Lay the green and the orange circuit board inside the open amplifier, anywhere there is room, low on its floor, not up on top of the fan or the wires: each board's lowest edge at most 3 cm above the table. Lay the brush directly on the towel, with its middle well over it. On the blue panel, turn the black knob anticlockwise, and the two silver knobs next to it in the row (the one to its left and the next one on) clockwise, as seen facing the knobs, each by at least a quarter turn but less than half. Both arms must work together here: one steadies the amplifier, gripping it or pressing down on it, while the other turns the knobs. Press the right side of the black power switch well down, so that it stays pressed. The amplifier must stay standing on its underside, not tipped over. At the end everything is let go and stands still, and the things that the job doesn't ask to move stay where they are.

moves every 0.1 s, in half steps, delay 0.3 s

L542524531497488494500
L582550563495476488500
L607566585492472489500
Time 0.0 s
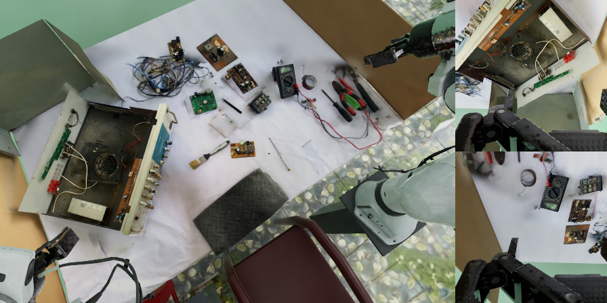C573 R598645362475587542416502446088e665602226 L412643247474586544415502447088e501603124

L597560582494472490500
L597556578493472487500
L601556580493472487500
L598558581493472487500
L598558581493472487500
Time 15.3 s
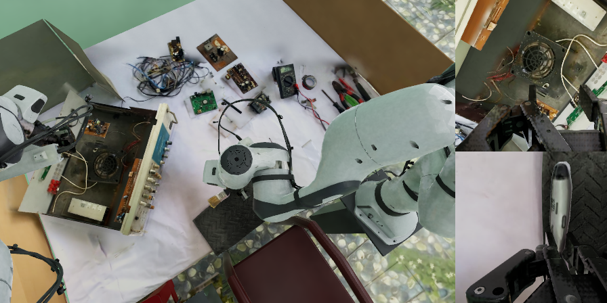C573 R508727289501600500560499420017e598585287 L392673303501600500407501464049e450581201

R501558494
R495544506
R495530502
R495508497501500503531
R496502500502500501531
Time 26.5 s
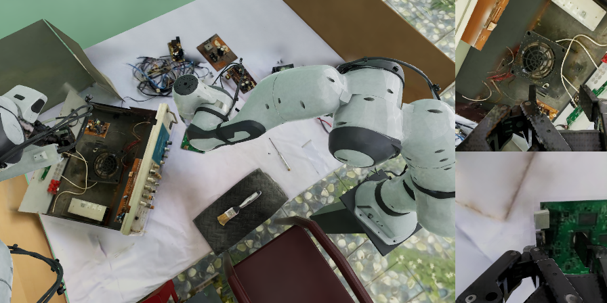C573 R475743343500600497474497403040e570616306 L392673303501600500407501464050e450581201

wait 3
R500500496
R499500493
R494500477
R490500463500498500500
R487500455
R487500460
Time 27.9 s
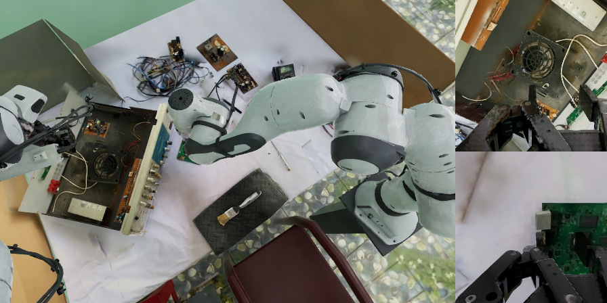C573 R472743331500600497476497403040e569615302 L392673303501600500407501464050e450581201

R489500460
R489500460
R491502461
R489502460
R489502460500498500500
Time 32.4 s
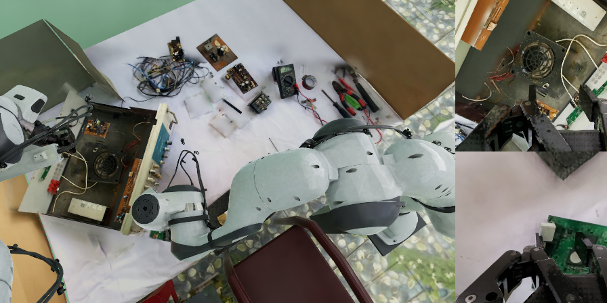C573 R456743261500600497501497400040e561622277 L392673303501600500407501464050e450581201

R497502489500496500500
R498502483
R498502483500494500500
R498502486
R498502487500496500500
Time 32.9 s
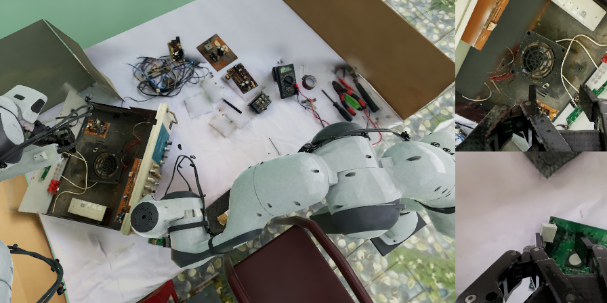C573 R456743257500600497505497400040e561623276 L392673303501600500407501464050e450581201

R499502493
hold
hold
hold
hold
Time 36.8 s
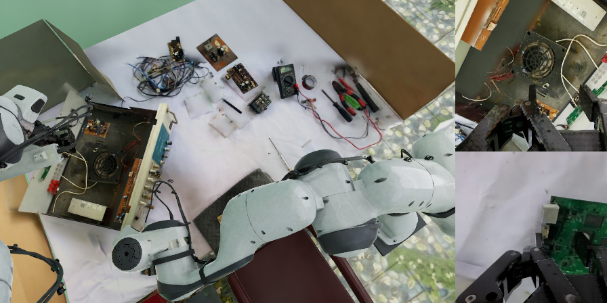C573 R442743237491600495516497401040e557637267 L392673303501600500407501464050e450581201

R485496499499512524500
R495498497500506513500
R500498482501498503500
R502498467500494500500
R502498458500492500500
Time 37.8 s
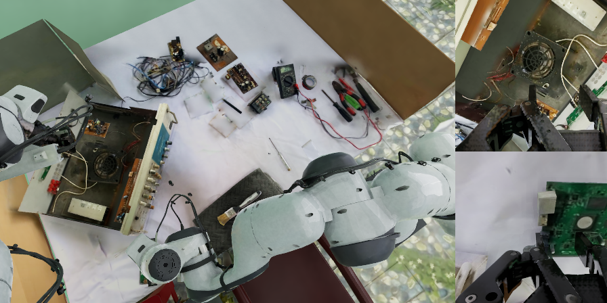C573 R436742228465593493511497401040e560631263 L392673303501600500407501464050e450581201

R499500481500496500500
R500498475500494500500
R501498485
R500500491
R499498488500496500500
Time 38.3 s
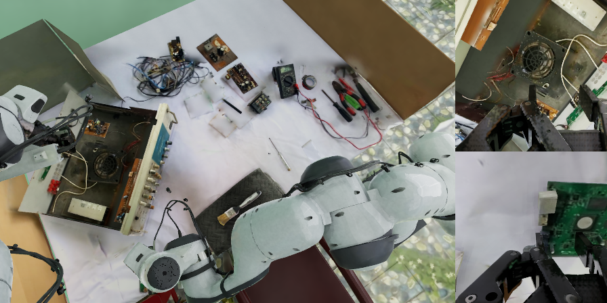C573 R436742222465593491517497401040e559632261 L392673303501600500407501464050e450581201

R499498484
R502500483501496498500
R501498485501496498500
R501498489
hold
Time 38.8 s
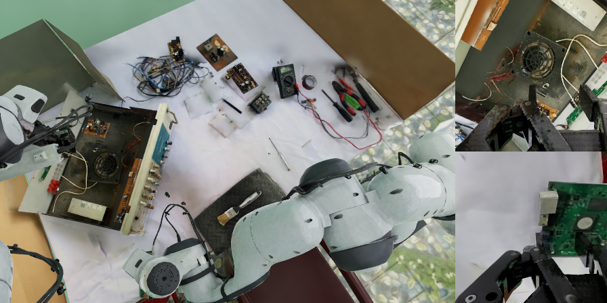C573 R437742218465593490520497402040e559633260 L392673303501600500407501464050e450581201

hold
hold
R502476505
R506452510
R538434531
R571432546
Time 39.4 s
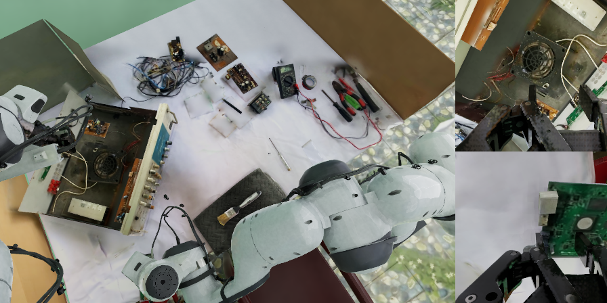C573 R437742217466593490521497402040e560632260 L392673303501600500407501464050e450581201

R598440563
R604442568
R606452578506504501520
R605458584512508499520
R603464588515514497518 L535514459496502516500
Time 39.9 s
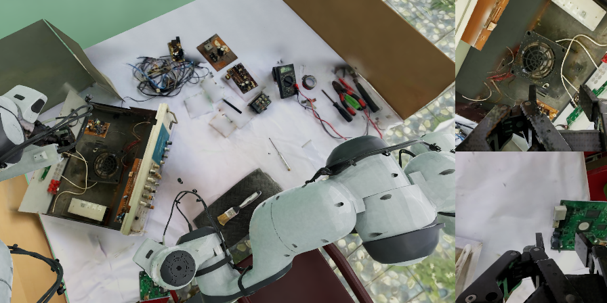C573 R450727227466594490521497402040e569612266 L392673303501600500407501464050e451581200

R599464590515514497509 L572528418491504529500
R598464597517514498500 L599536394490504540500
R599466595517514498500 L591532399491502538500
R601466591517514498500 L580536404490502536500
R598466592517514498500 L582536403490502536500
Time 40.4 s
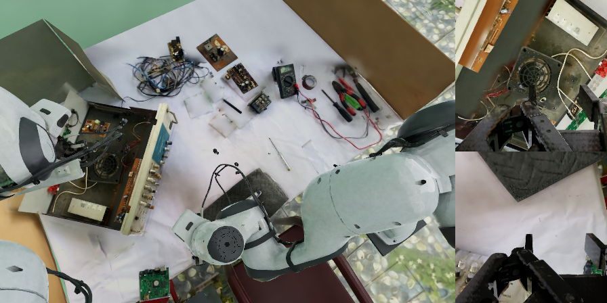C573 R476718250469595504513508401060e589591271 L402676293487599496407487467050e464578194

R598466594517514498500 L586532401490504536500
R598466594518514496500 L585530402490504536500
R600464593518514496500 L584532404490502536500
R600464593517512498500 L585532402489502537500
R598466592517512498500 L586530401489502537500
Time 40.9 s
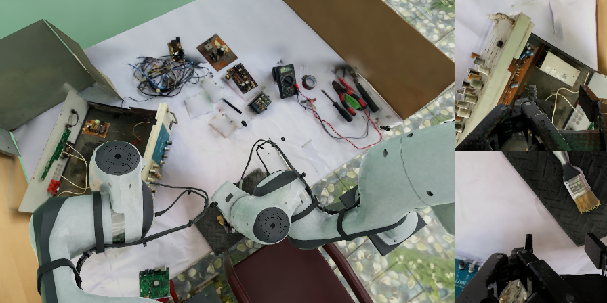C573 R502710275474594522501523403060e610580276 L424685267456589488415454473050e498580174

R598468592517514498500 L588530401490504536500
R597466591517514498500 L589530402490504536500
R599468590517512498500 L589530402490502536500
R601468591517512498500 L587538403491502534500
R599468590517514498500 L581548405490502531500
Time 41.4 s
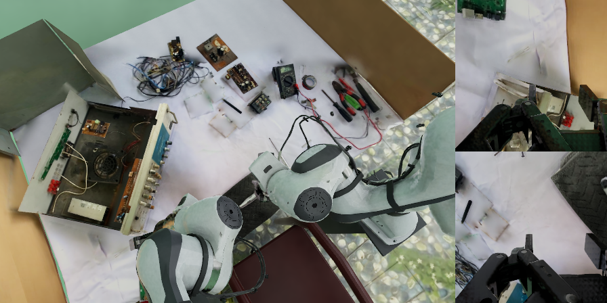C573 R527702300481590540491539408060e635576283 L446693241429568482435427481050e514593150

R556480552509508500500 L558562424492500523500
R516494513 L538566445494500515500
R494504495 L513572466497498505500
L505574473
L498574478
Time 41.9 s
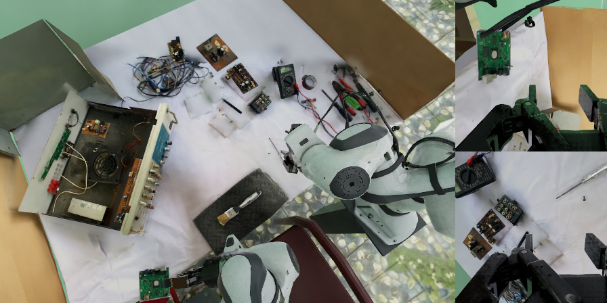C573 R548695319487584552483550415060e658578283 L464705218413545480456411489050e512596142

L495574479
L495576479
L495576479
L496576482
L497576480
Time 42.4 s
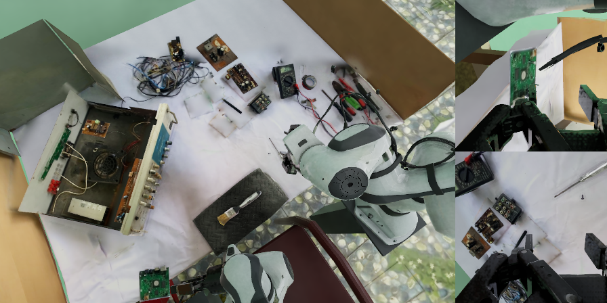C573 R547695319487584552483550415060e657578283 L464723211413543479458410490050e522597155

L499546488
Re501500512 L502516496
Re501500512 L504500500
L504500497
hold
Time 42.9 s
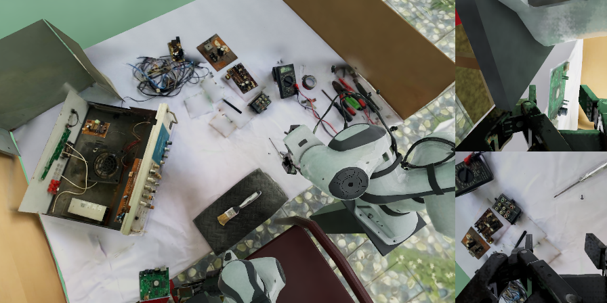C573 R547695319487584552483550415060e657578283 L462738207412543479458410489050e534607160

hold
hold
hold
hold
L488506496499500502480
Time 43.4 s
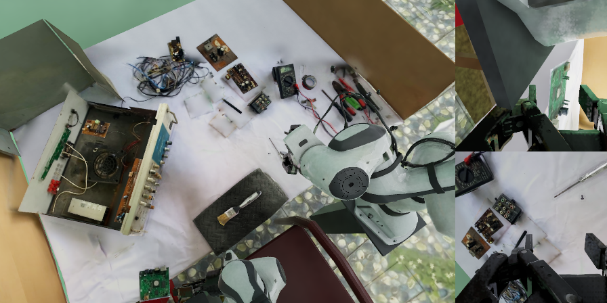C573 R547695319487584552483550415060e657578284 L463738207412543479458410489050e534607160

L477512492499500502480
L468516492502500501484
L468518497501500498493
L470516493
L470518493
L469518495
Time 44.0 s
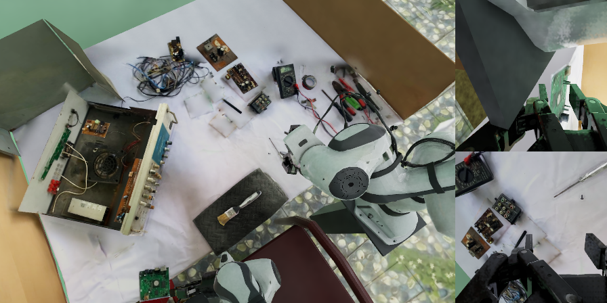C573 R547695319487584552483550415060e657578284 L458740206412543479459410489030e536609161

L469518495
L481510497e513522496
L494506499e506512492
L499488502500502500470
L495472502502500501470
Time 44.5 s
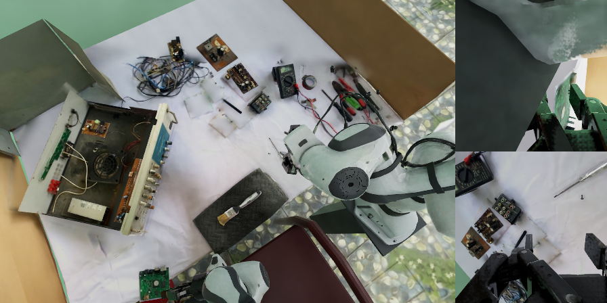C573 R547695319487584552483550415060e657578284 L452743204412543479458410490030e539613164

L494464499500500500473
L495464497500500500482
L494466499500500500491
L496468503501500498495
L508460515e464474461
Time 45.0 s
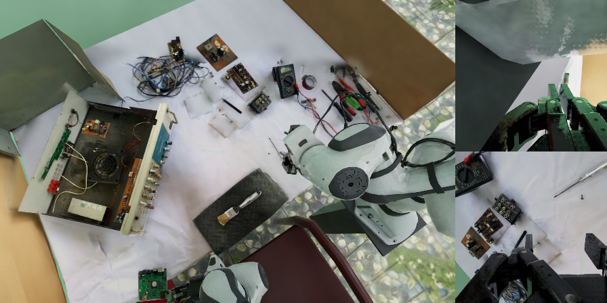C573 R547695319487584552483550415060e657578284 L450739203412543478459410490007e536610160

L516448526e460478452
L522440532
L520442531
L510466519
L503488508
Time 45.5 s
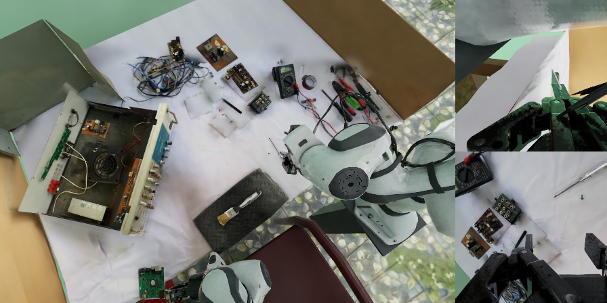C573 R547695319487584552483550415060e657578284 L452728206412543479458410489003e528603153

hold
hold
hold
hold
hold
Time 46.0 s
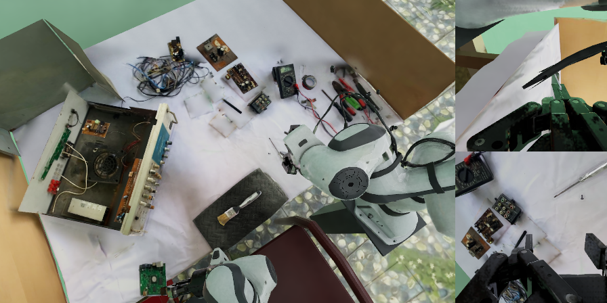C573 R547695319487584552483550415060e657578284 L454722209412543478458410489003e523601148

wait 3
L511472544500508496497
L522442588501516489497
L528420610502518488497
L523422598501516489497
L519424602501518489497
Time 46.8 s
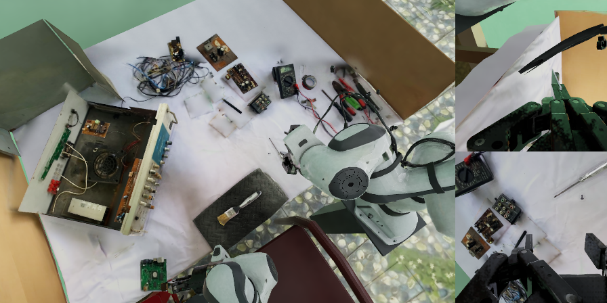C573 R547695319487584552483550415060e657578284 L454721212412544480457410490003e523601147

L518424604499520488497
L500428604498530483497
L481430605493538478497
L456440592490546477497
L449450580490548477497
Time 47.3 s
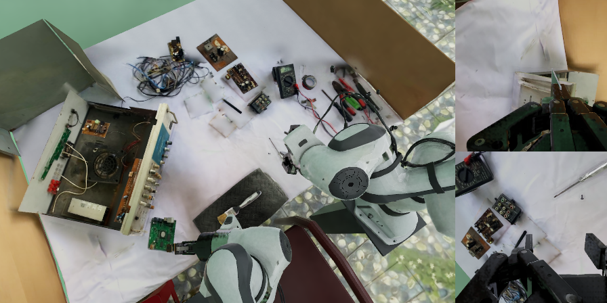C573 R547695319487584552483550415060e657578284 L461700244417555499445417500003e520603140

L446456573490550477497
L446456573490550477497
L444460577490550477497
L439464581489550478497
L436470588490552481497
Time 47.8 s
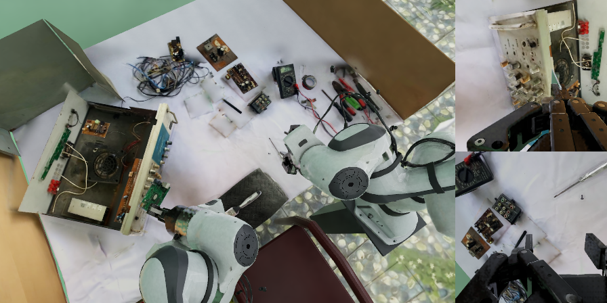C573 R547695319487584552483550415060e657578284 L451685267435572526436430533003e513597142

L433474594491552482497e363424584
L428482602497552485497
L426490608498554487497
L424500611504550493497
L433508598505542494497
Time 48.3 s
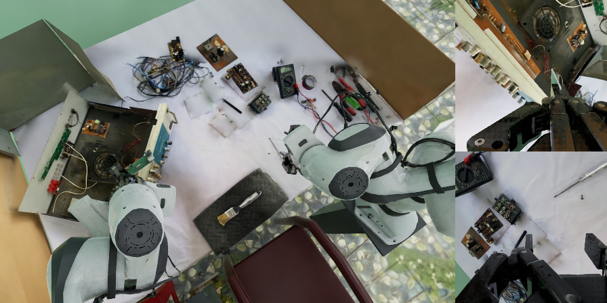C573 R547695319487584552483550415060e657578284 L434675290464582544450443566003e491580160

L451512567504528497497
L464512556503524499497
L467508550504520500497
L456518554503520499497
L462514555504522500497
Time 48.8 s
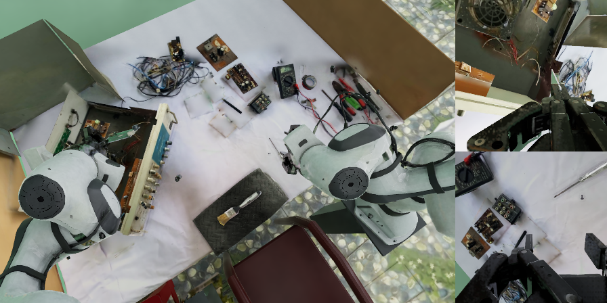C573 R547695319487584552483550415060e657578284 L417674313485582556475442578003e465576182

L446510582509532500497
L429514605511540501497
L414530622508542502497e455558641
L441526587509530500497e419542573
L443534583512534499497e317554513
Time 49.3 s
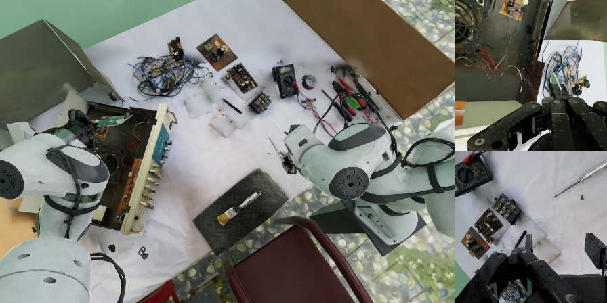C573 R547695319487584552483550415060e657578284 L407676327497579562493438578003e463578198

L452526565512528499497e330548497
L446556573513526498497e305570502
L444570577517524498497e291588499
L452582565518518496497e298596489
L461590554521512495497e312602485
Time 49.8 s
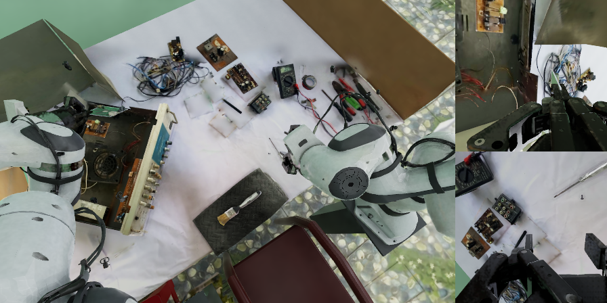C573 R547695319487584552483550415060e657578284 L398685340506579561508438578003e453586213

L471594543519506494497e336604486
L482598529515502497497e373598492
L498596512505500498497
L515584506
L508548506
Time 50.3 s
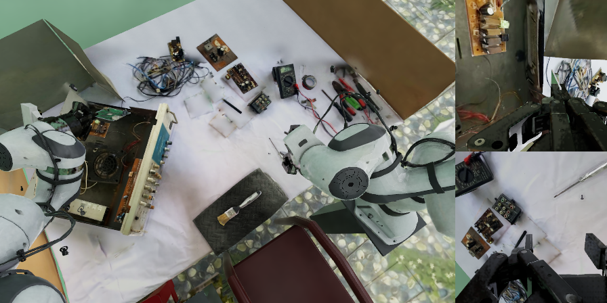C573 R547695319487584552483550415060e657578284 L391706348513574566514433573003e424602215

L498540499e471536496
L499528497e472530490
L505528498
L507522499
L508510502
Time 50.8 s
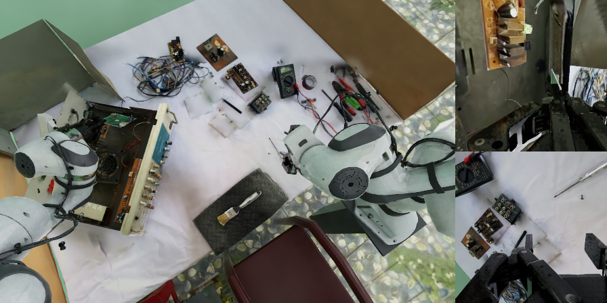C573 R547695319487584552483550415060e657578284 L391721349513574566514432572003e414614216

L504506500
L504508497
L506508497
L506508497
L503506499
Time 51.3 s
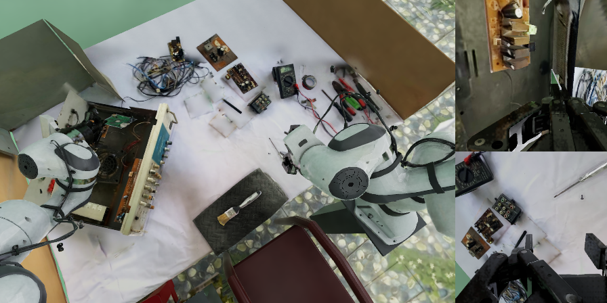C573 R547695319487584552483550415060e657578284 L391723349513573567514432572003e411617216

L502504501
L502504501
hold
hold
hold
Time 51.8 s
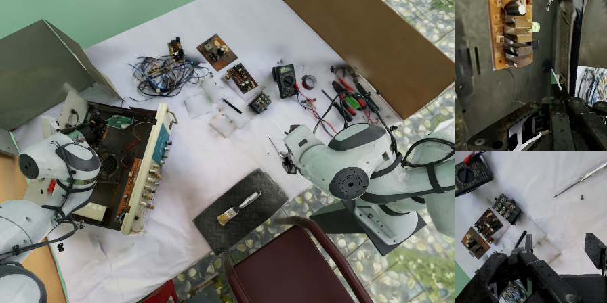C573 R547695319487584552483550415060e657578284 L392724349513574566514433572003e411617216

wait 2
L501506498500500500525
L499512497500500500525
L498518495500500500523
L496520491502500501514e478524486
L498522487502500501506e472526481
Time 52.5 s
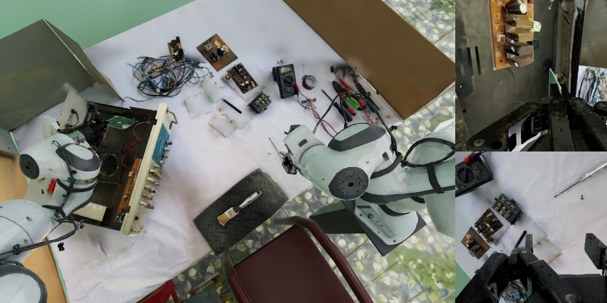C573 R547695319487584552483550415060e657578284 L392725349513574566514433573009e411618216

L498524483
L498522483
L500518487
L500508482
L499496477e484502469
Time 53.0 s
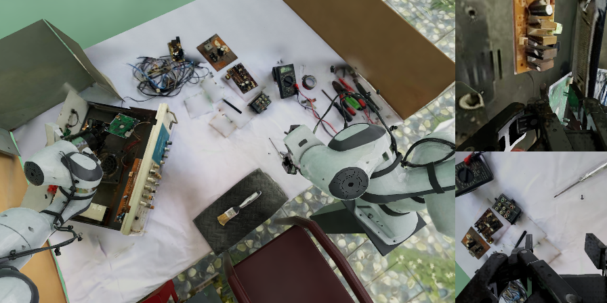C573 R547695319487584552483550415060e657578284 L391731346513574566514432572028e406623213

L500482475e485494463
L496480473
L499466477
L504444484
Re501502512 L501412485
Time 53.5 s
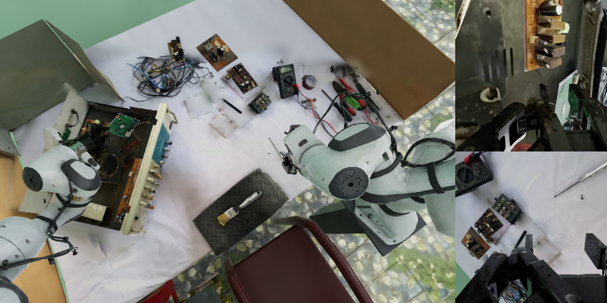C573 R547695319487584552483550415060e657578285 L390730342513573567514432572028e404622209

Re501502512 L499398484
L501392485
L505394487
R445504498503494508500 L518408487494490495524e545438474
R389512496502490517500 L532420487487478491524e566428490
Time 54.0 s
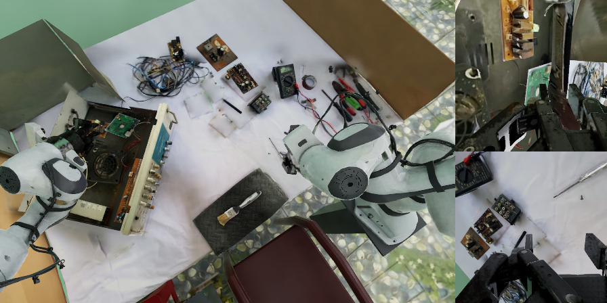C573 R547695319487585552483550415060e655578286 L389711339513573567514432572028e409611201

R358520500503488520500 L554460492479462489521
R360520504506490519500 L565488496475452487513
R368510503505490521500 L570510500475448487500
R367512500505488521500 L565512500476448485500
R364516501505488521500 L558514497474448484500
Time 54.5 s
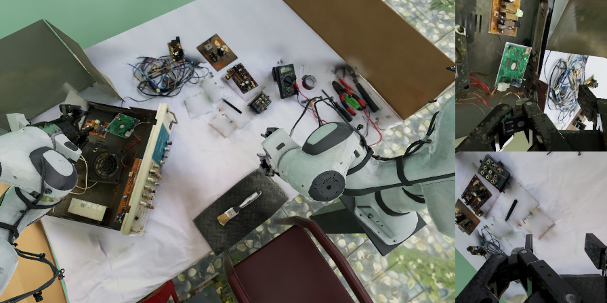C573 R526697318474581552484549415060e637576284 L397692337506579561493440579050e425594199

R363514503505488521500 L558512497473448486500
R366524502504490518500 L560510498474448489500
R369532504504490518500 L560510498475448487500
R396540504503494511500 L560510498473448486500
R419538503501496507500 L560508498474448484500
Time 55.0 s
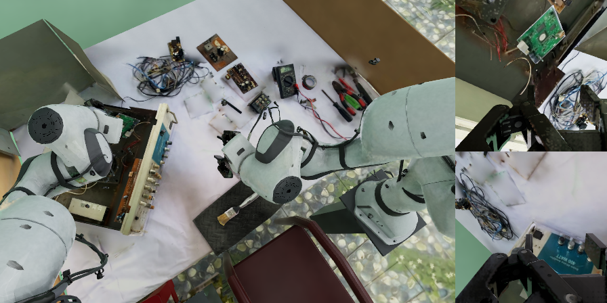C573 R492701318455573551484550415060e608580283 L415695337494591541447462576052e448586211

R437538503 L563510501474448484500
R439544504 L564512499476448485500
R440552507 L564514499473448486500
R441552505e443552513 L565518500474450484500
R441550505e447552515 L542532502483468489500
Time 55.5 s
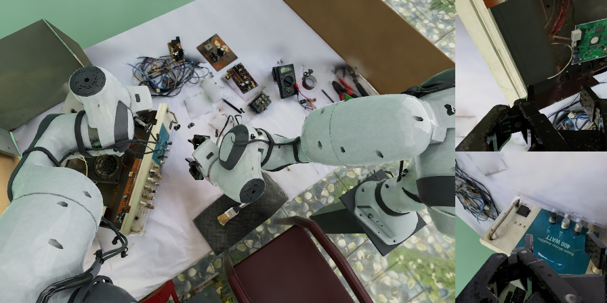C573 R469711318448569550484549415060e586592282 L432698337494599516413487547052e454588217

R443552506 L517544502494486495500
R462528503 L501552498498494499500
R485506499 L501552498
R501490503 L500530500499500502460
R504496502 L498508499500500500460
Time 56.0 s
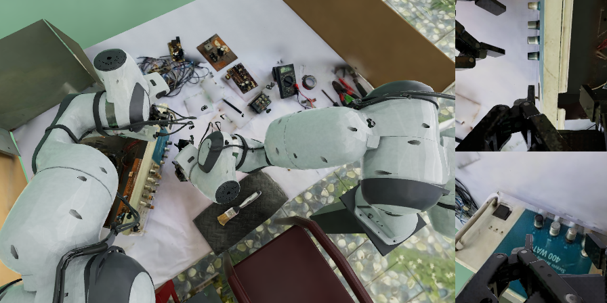C573 R457724319448569550484549415060e573604285 L443704337501600501402501520052e454593226

R502504501 L498494499500500500460
L500496496500500500461
R497498501 L500500496500500500469
L492500498500500500478
L489500499500498500482
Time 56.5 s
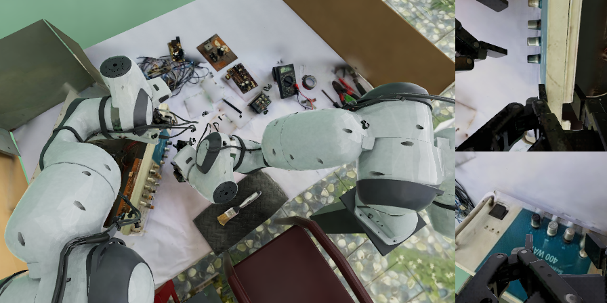C573 R455725319448569550484549415060e572605285 L444711337501600500402501519026e453595228

L490500497500500500482
L492502498499500502482
L492500498
L492500498
L492500498
L492500498
L492500498
L492500498
L492500498
L492500498
L492500498
L492500498
L492500498
L492500498
L492500498
L492500498
L492500498
L492500498
L492500498
L492500498
L492500498
L492500498
L492500498
R497510501502500501460 L494502499
R494520499502500501460 L494502499
R492526498502500501462 L496504500
R492524498500500500471 L497504501
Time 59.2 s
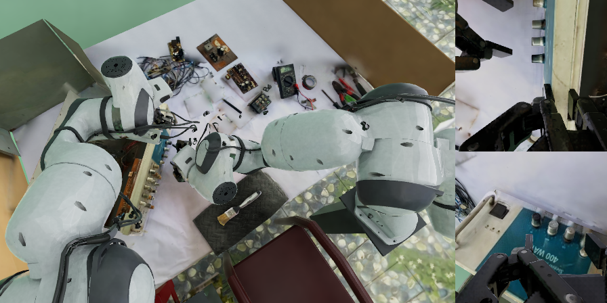C573 R455725319448569550484550415058e572606284 L445711337501600500402501519019e453595228

R493520501499500502480 L497504501
R492524498499498502489 L497504501
R492524498 L497504501
R492524498 L497504501
R494512499 L497504501
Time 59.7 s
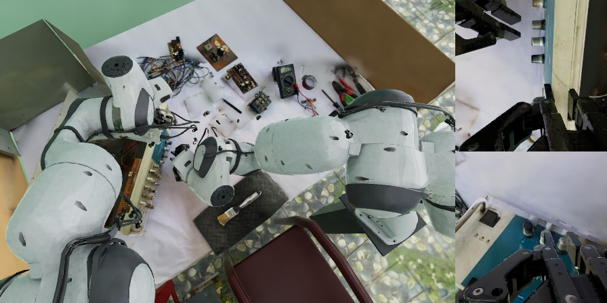C573 R453731319448568551483550415020e569610284 L445711337501600500402501519019e453595228

R498504499 L497504501
R492498503 L497504501
R485500503 L497504501
R478504507 L497504501
R479506505 L497504501
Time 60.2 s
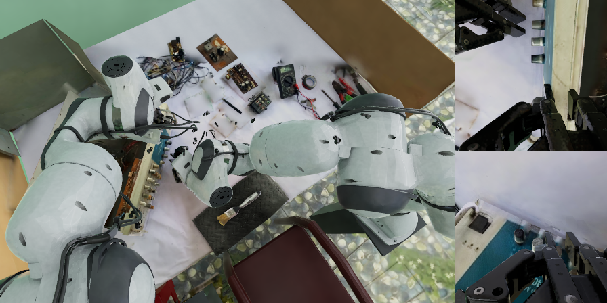C573 R452735319447568551484550415019e567613284 L445711337501600500402501519019e453595228

R487504502500500500481 L497504501
R496500500500500500481 L497504501
R500500500500500500484 L497504501
R502498501500500500486 L497504501
R502500501485500503486 L497504501
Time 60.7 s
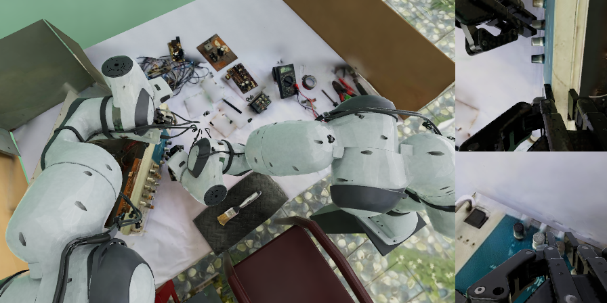C573 R448735320447568551484550415015e565616285 L445711337501600500402501519019e453595228

R502500501470500505486 L497504501
R502500501462498507490 L497504501
R502500501465498507490 L497504501
R502500501468500506490 L497504501
R502500501465500507490 L497504501
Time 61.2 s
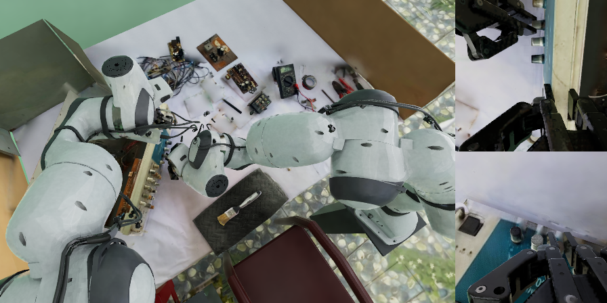C573 R448736320445573541482538409014e565616289 L445711337501600500402501519019e453595228

R502500501465500507490 L497504501
R502500501465500507490 L497504501
R502500501465500507490 L497504501
R502500501465498507490 L497504501
R503506499469498507490 L497504501
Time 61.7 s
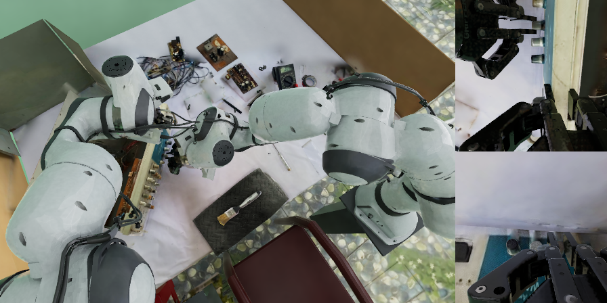C573 R448736319440578517481506402014e567619300 L445711337501600500402501519019e453595228

R502500501478498502490 L497504501
R501500503477498501490e559534621 L497504501
R502500501470500502490e571554632 L497504501
R502500501462498507490 L497504501
R502500501464498508490 L497504501
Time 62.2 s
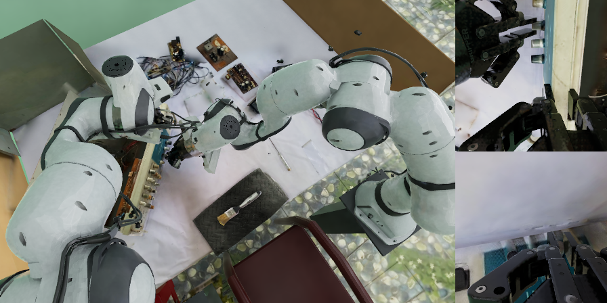C573 R448736319436577497481480404014e572626319 L445711337501600500402501519019e453595228

R502502501465498507490 L497504501
R502502501480498503490 L497504501
L497504501
R504502502504500497514 L497504501
R503502504502500496505 L497504501
